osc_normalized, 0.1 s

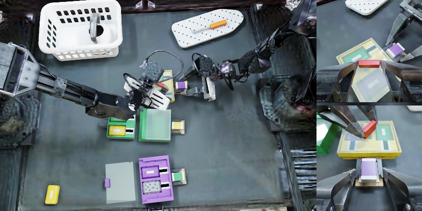R 87 -114 18, 1 84 -53, 100 -1 0, 46. L 84 -30 49, 63 -44 -64, -56 -83 1, 39. Camera -279 -7 831, 34 -2 -94, -6 -100 0

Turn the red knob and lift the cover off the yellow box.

[0.000, 0.000, 0.000, 0.000, 0.000, 0.000, 1.00, 0.000, -0.001, 0.000, 0.002, 0.001, 0.115, 1.00]
